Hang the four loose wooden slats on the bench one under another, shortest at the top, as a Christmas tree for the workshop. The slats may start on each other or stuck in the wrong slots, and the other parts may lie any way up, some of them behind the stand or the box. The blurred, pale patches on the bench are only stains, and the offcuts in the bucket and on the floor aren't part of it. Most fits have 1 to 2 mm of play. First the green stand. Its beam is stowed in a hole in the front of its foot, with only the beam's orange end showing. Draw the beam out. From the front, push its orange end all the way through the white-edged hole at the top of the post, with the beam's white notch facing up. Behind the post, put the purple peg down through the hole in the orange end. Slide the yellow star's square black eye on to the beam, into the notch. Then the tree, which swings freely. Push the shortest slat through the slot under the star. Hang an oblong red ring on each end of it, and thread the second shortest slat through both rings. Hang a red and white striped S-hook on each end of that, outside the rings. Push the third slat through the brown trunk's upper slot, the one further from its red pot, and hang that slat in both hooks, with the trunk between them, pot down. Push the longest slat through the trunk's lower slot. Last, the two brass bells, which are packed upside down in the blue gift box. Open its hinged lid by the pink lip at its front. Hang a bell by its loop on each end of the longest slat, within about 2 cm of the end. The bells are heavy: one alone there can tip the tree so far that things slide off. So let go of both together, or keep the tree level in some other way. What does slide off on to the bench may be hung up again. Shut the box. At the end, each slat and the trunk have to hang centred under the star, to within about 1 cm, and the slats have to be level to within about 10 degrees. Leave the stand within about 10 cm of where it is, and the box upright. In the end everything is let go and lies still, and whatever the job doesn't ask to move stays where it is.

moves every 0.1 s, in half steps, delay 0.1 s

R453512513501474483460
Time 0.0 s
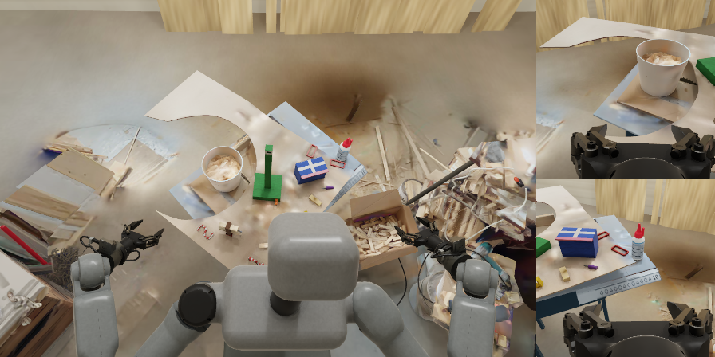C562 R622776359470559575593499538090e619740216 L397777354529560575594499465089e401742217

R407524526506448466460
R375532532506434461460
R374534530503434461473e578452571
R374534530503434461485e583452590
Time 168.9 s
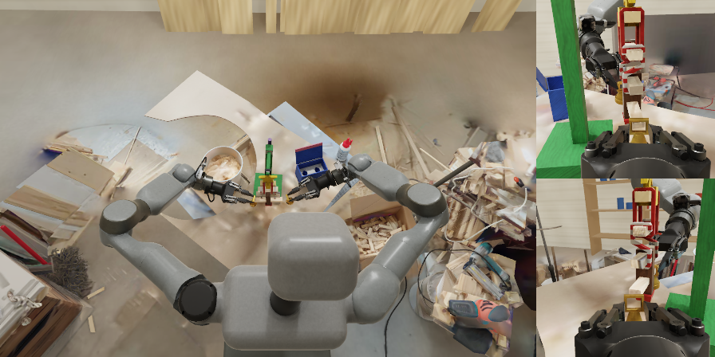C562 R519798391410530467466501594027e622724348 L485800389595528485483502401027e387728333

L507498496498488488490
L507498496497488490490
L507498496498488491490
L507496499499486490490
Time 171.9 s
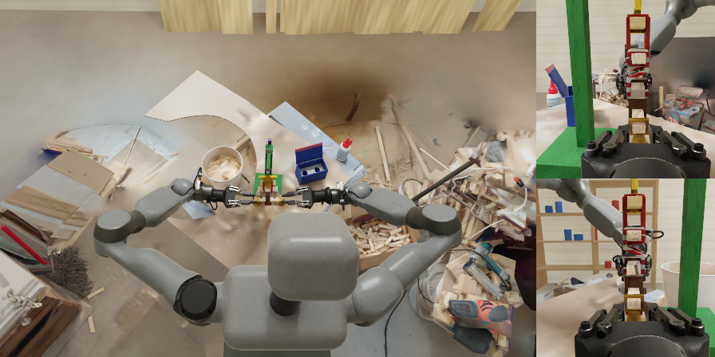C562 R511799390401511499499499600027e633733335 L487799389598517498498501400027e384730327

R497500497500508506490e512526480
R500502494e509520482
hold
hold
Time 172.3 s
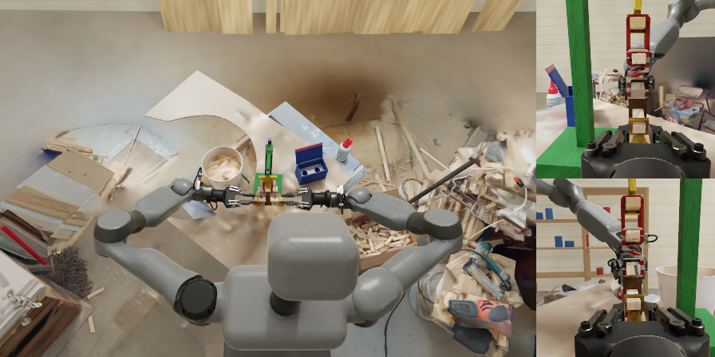C562 R511799390400508502502499600027e634736332 L487799389598517498498501400027e384730327

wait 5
R497502500
R497504500500498503490 L500502500502498499490
R497504500 L503502500
R496506501e499522496 L503502500
R497504500500498500514e502518493 L502502499501498502514
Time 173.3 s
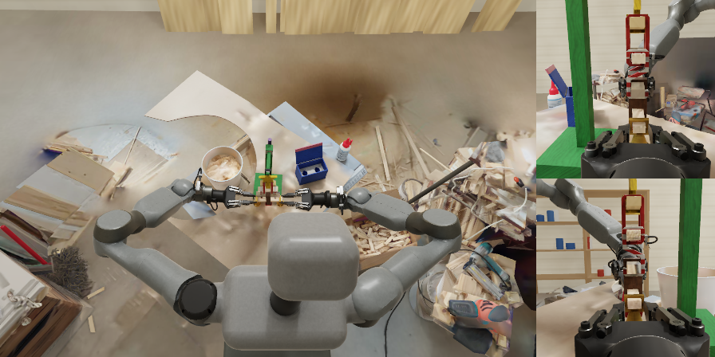C562 R510799390400507502502499600027e634737333 L487800389599517499499501400027e383731327

R500504500500498500512 L500502500501498502511
R503504500499500498510 L500502500500500500509
hold
hold
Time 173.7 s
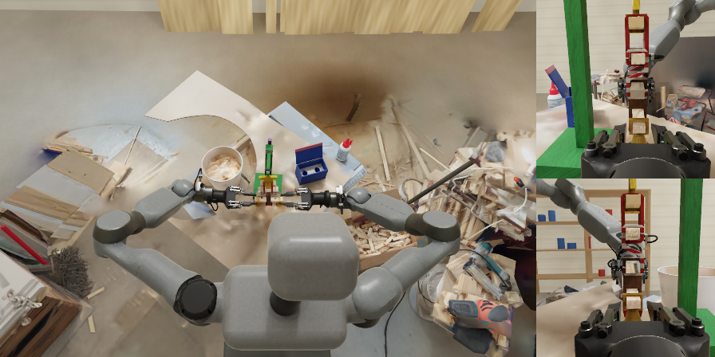C562 R510799390400507501501499600037e634739332 L488800389599517499499502400036e383730327

hold
hold
R521502500 L479498500
R541500499 L459494501
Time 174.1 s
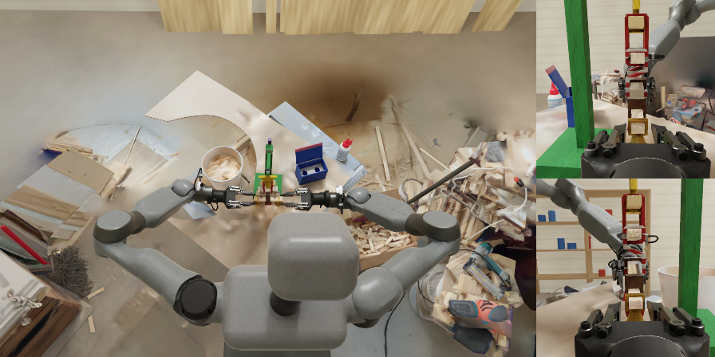C562 R511799389400507500500499600037e635739331 L487800388599517499499502400036e383730326

R564498504 L436490504
R574496504e525504458 L429488505
R549498506e518508469 L455492506
R521500506 L485496507
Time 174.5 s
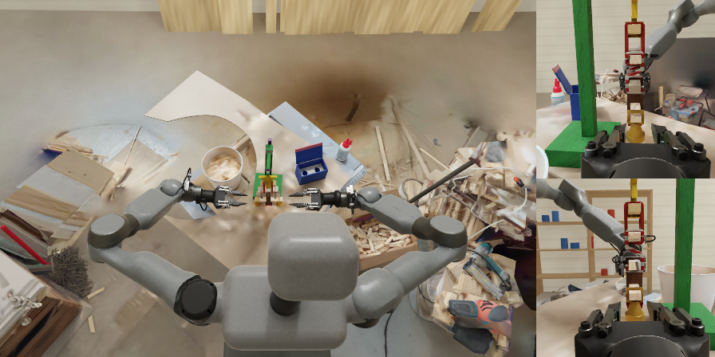C562 R523799390400508501501499600037e638739327 L475799389598517500499501400036e381730323

L501494502
L501494502
L501494502
L501496502
hold
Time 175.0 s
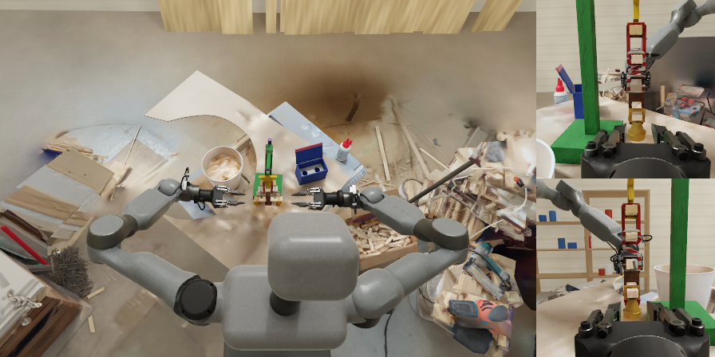C562 R523799390400507501501499600037e638739325 L475798389598517500499502400036e380729322

hold
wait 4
R509478539504498476487 L482482500500500500540
R519454578507494452487 L460466499500500500540
R523420614516494445490 L449458504502498499540
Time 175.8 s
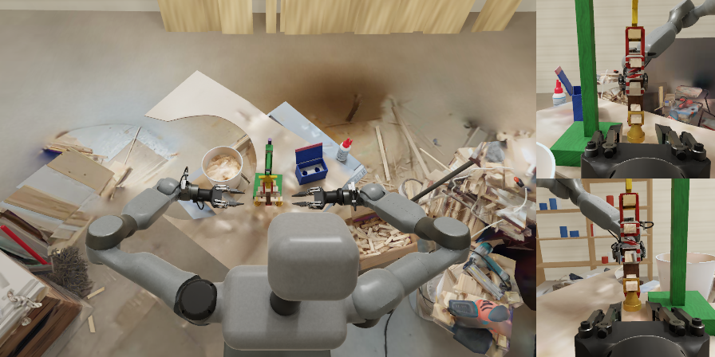C562 R525798395403525498499501600027e638734327 L472794388599517499498502400066e380728320

R521418615518494443500 L449458504500498500522
R517424614518496441500 L449460504500498500511
R517430616518498441500 L447458505
R514436616517498439500 L469476503
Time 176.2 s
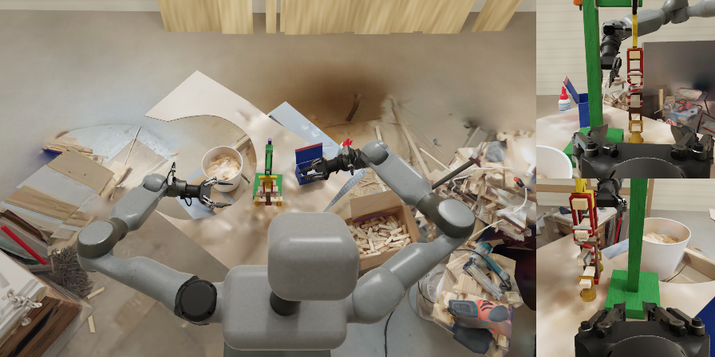C562 R531786417423563501495493600025e630718337 L462786388599516499499502400088e377726315

R514446616516498435500 L488492505
R511446616517498433500
R510448614517498433500
R501466570509498461500
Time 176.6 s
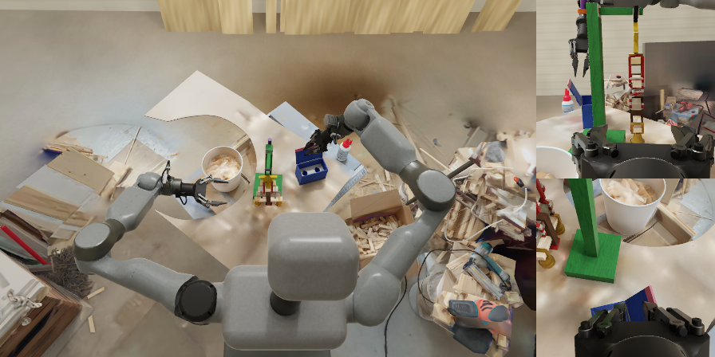C562 R538778440460591508490487599025e614703350 L460785389599516500499502400088e376726314

R488484526505498488500
R501502504
hold
hold
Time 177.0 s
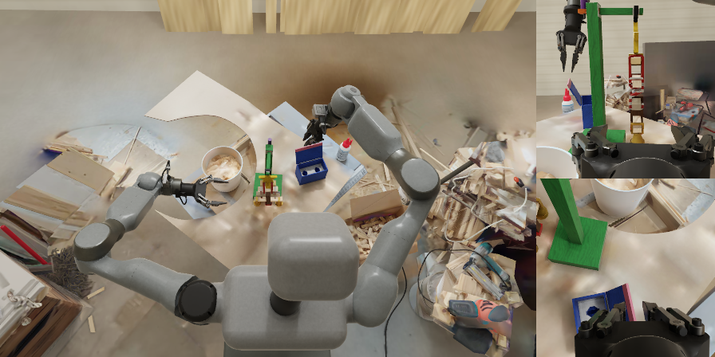C562 R536776443464593510489486598025e606698354 L460785389599516500499502400088e376726314

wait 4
R493522501
R484542503
R482552494
R483548489
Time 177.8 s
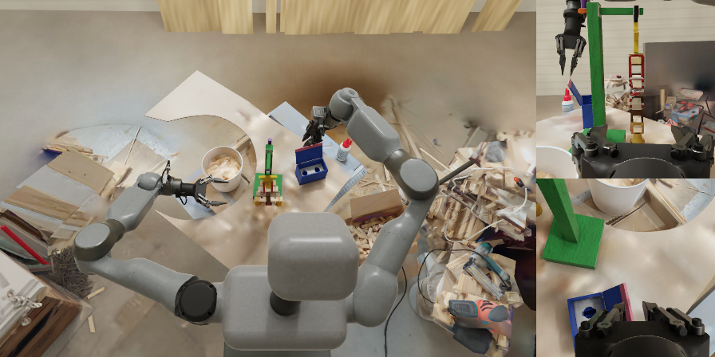C562 R535781444465593511489485598025e606700355 L460785389599516500500502400088e376726314

R488536486
R492528484
R495518488
R496512493
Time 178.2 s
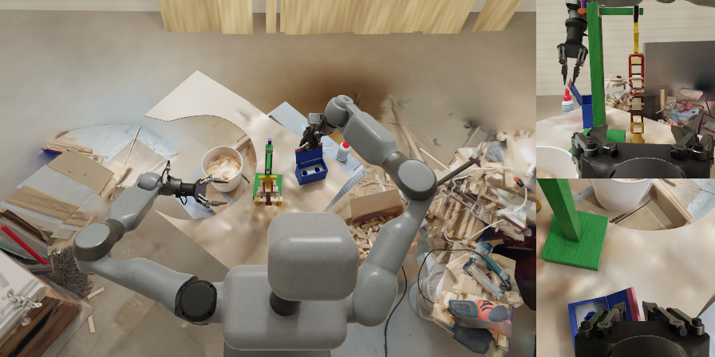C562 R533787441465593510489485598025e607702355 L460785389599516500500502400088e376726314

R503504487504498502500
R505500481509496505500
R509494474514494507500
R511492473515494508500
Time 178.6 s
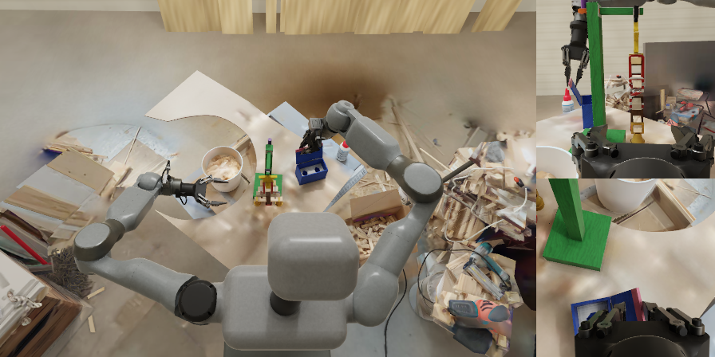C562 R533787439462591515487479597025e612703351 L460785389599516500500502400088e376726314

R510494468518492509500
R511496467521490509500
R513500460525486508500
R515504456528486508500
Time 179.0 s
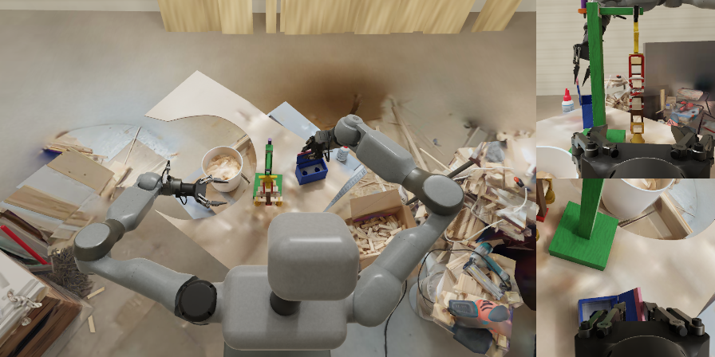C562 R535786434456586526481463591025e624705342 L460785389599516500500502400088e376726314

R516516450532486507500
R517524449535486505500
R516534450537486503500
R515540453535488502500
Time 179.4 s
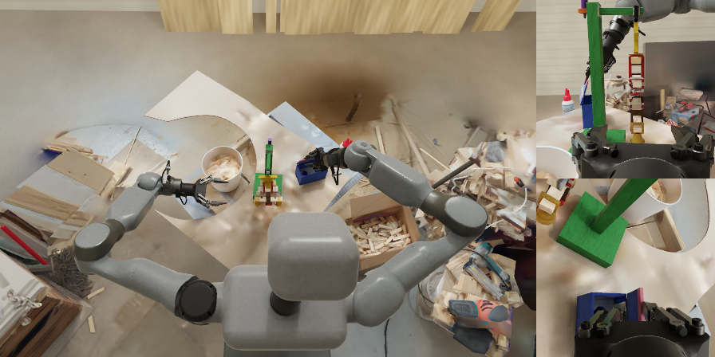C562 R537789427450575543473439574025e636711328 L460785389599516500500502400088e376726314

R514546457533492499500
R509546464531492500500
R504544471527494498500
R506546476523498496500
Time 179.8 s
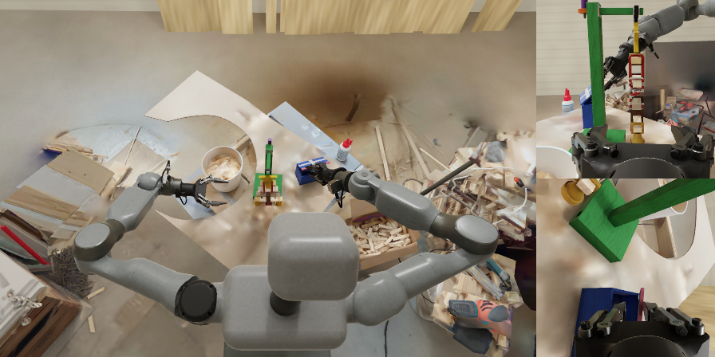C562 R539796422448563558469423555025e643717319 L460785389599516500500502400088e376726314

R500538482519498497500
R500536484517498499500
R512522477510500499500
R522514461
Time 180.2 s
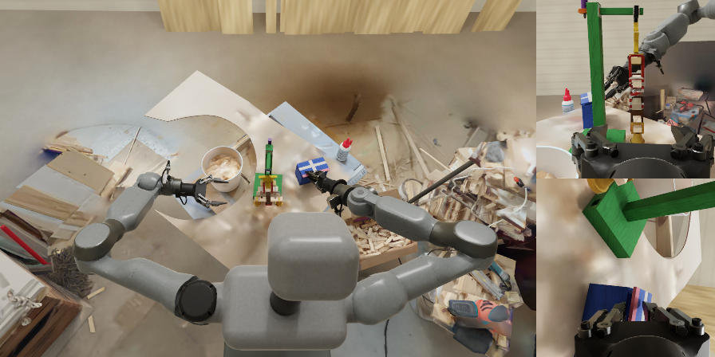C562 R540801419448555565467417545025e645720314 L460785389599516500500502400088e376726314

R531492459
R535480458
R538460461500502500540
R539448459500502500540
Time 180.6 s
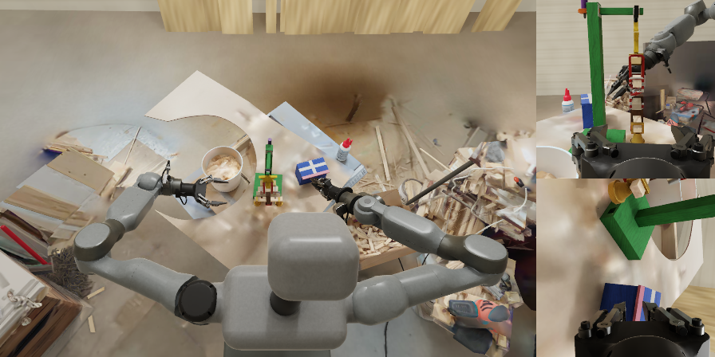C562 R546799410448557564466418546034e649722302 L460785389599516500500502400088e376726314

R537432464503502500540
R537424466503502500535
R536418468503502500524
R535416470504504502513
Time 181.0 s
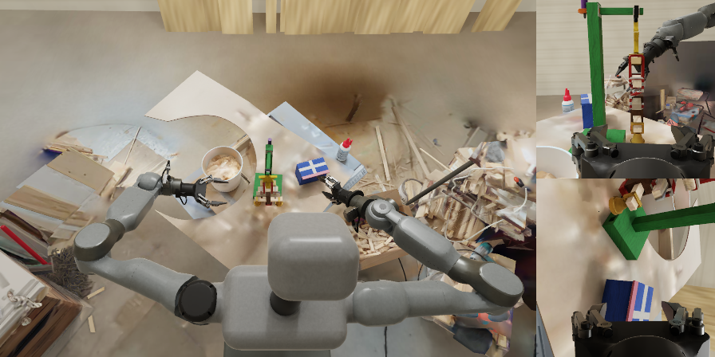C562 R552786401448558563465418546086e651726286 L460785389599516500500502400088e376726314

R521444485
R510474497
R503496500
hold
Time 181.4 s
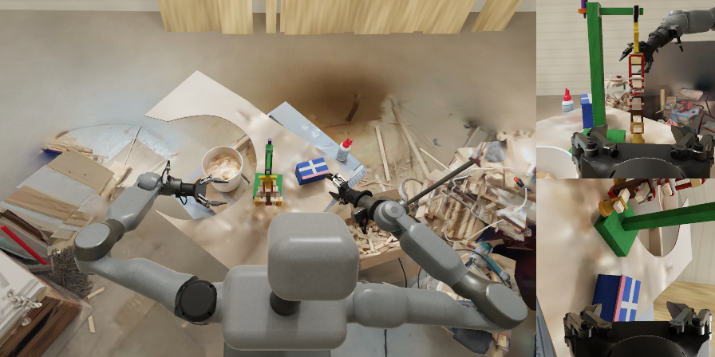C562 R555780399449556565467417545089e651729277 L460785389599516500500502400088e376726314

hold
hold
hold
hold
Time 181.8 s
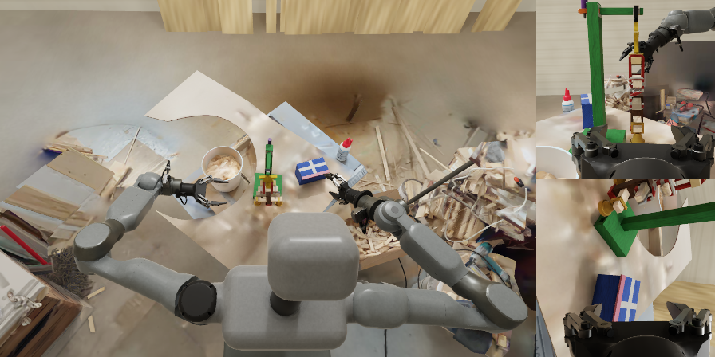C562 R555779399449556565467417545089e651729277 L460785389599516500500502400088e376726314

hold
hold
hold
hold
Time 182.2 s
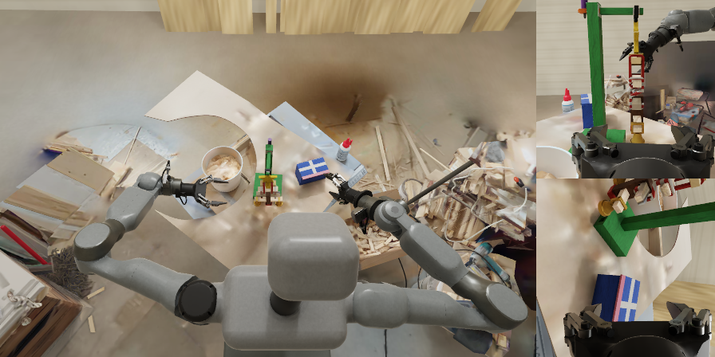C562 R555779399449556565467417545089e651729277 L460785389599516500500502400088e376726314

hold
hold
hold
hold
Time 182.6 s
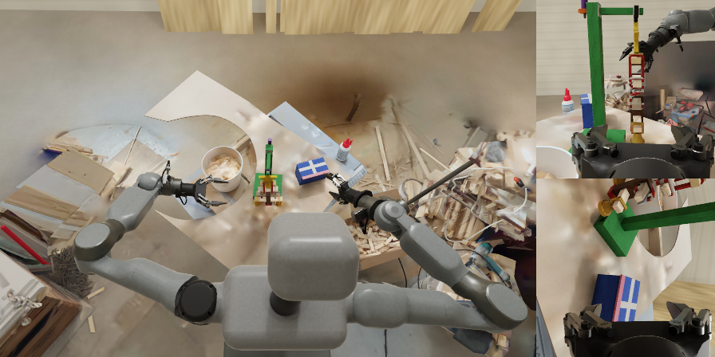C562 R555779399449556565467417545089e651729277 L460785389599516500500502400088e376726314

done
